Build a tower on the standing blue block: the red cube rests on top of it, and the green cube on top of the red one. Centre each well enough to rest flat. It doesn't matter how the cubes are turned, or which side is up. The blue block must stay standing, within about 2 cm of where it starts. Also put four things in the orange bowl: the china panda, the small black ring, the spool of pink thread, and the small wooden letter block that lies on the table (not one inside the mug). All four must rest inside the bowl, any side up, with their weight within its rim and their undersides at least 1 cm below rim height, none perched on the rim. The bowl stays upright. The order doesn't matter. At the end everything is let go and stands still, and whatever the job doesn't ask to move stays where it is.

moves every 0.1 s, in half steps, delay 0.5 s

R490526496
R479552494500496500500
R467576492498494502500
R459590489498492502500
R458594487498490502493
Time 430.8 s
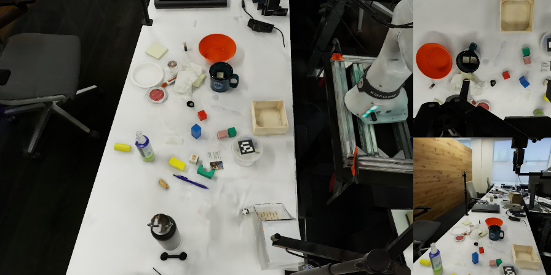C562 R541638426501599512502512401088e659564407

R456594485498488502493
R456592485498488502486
R456590485495486503491
R458588487495486503485
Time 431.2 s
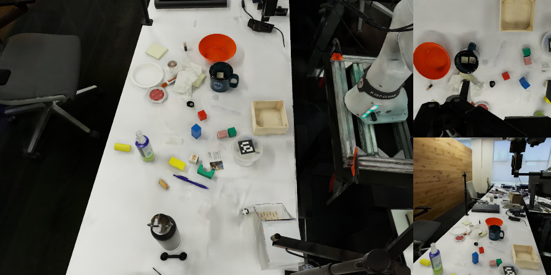C562 R538646426502599511503511401088e656564407

R458588487495486503491
R458588485495486503491
R456590483495486503500
R456590483496486501500
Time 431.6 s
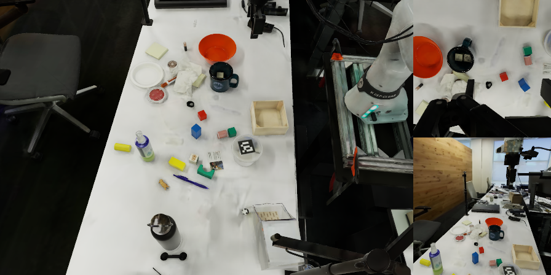C562 R534659425502599511507511401075e649563408

R456590485494486501500
R454590484494484501500
R452590484493484503500
R450588484493486503500
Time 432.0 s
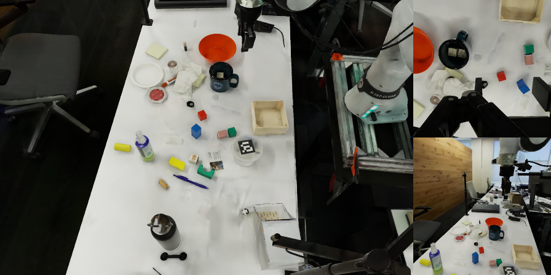C562 R528674423501600510513510401060e638564409

R448588483493486503500
R446588483493486503500
R444588483494486501500
R442588482494486501500
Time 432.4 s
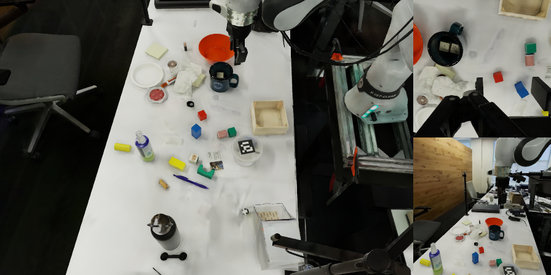C562 R524686422501600509519508402060e629565410

R442588482494486501500
R442590482493486503500
R442590484493486503500
R444592485493486503500
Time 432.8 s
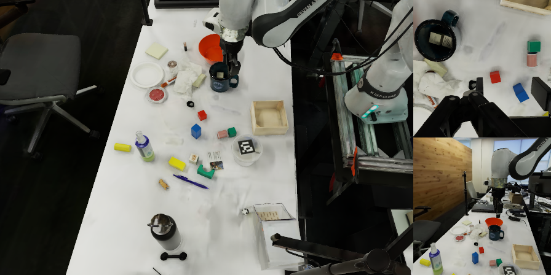C562 R519700421500600507525507403060e618569411

R444592485493486503500
R443592486493488503500
R443592486493488503500
R443592488493488503500
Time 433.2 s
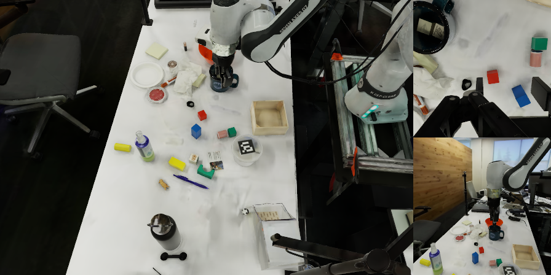C562 R513715419501600505532505405060e604576412

R443592488493488503500
R445588489493490503500
R449580491495492503500
R453566492495494503500
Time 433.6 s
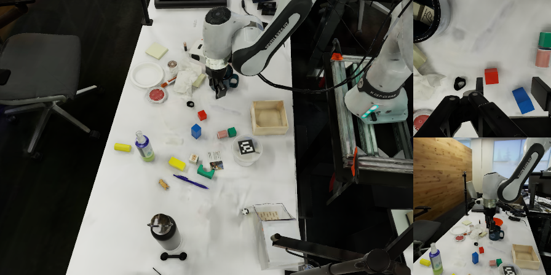C562 R508728417501600504538503407060e594584412

R463544494495494503500
R466534496495494503500
R470528497497496504500
R474524498497496504500
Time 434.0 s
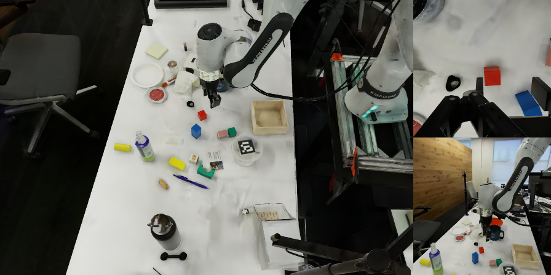C562 R503741416502600502542502409060e585593413

R476524496497496504500
R478522496497496504500
R478522496497496506500
R478520496497496506500
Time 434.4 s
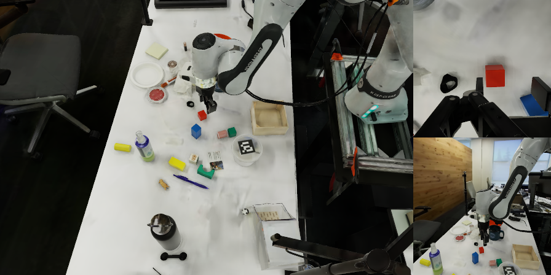C562 R500748415502600502543501410060e580599414

R480520497497496504500
R482514499
R482508499
R484504499
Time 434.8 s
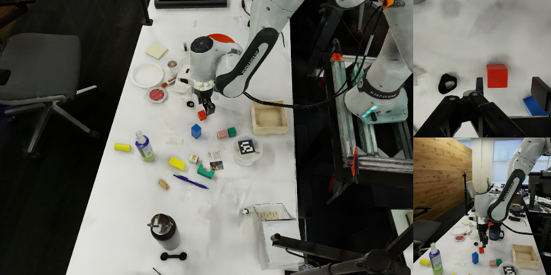C562 R499751415502600502544500410060e578602414

R486500500
R486500498
R488500498
R490500498
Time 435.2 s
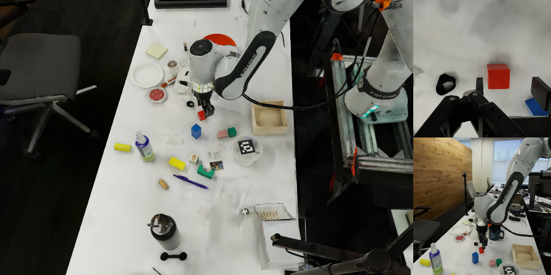C562 R498754415502600501544500410060e577604414

R494500501
R496502499
hold
hold
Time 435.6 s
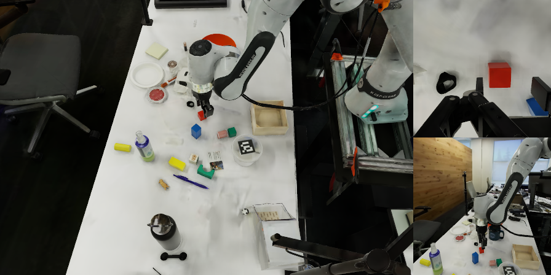C562 R497754414501600501545500411060e577604414

hold
hold
hold
hold
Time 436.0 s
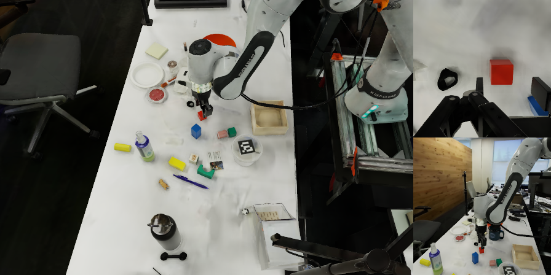C562 R496754415501600501546500411060e577605414

R502514502500498500500
R501528504
R501538506500496500500
R499534506
R497530506
R495524505
R495522503
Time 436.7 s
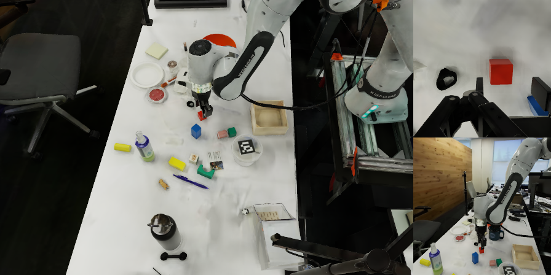C562 R496755414500600500546500411060e576606415

R497520504
R497522504
R497520504
R497516504
